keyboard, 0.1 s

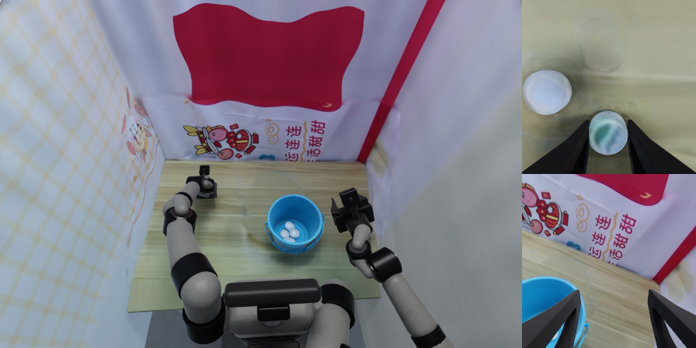R 238 753 404, -14 34 93, 93 -28 24, 56. L -245 1154 647, 1 93 37, 100 -3 3, 31. Camera 1179, 0 84 54, 100 1 0

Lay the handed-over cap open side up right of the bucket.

R> a11 f6 w6 q3 j1 L> d5 r10 s1 e1 l4 x11
